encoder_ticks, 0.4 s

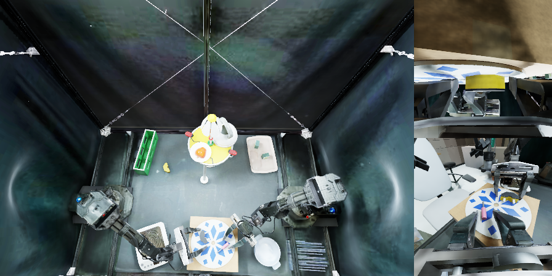R joints 12 1 60 -33 -48 17, -173 -103 117, -58 75 -31, 79 61 -1, 34. L joints -38 17 27 83 47 58, -156 11 104, 30 -78 -54, 93 36 1, 67. Camera -204 -2 1250, 43 0 -90, 1 -100 1
2184,2059,2731,1667,1506,2238,34,1615,2239,2350,2990,2580,2712,67

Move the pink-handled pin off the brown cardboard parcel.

2193,2094,2728,1687,1472,2204,34,1624,2230,2342,2995,2581,2712,67
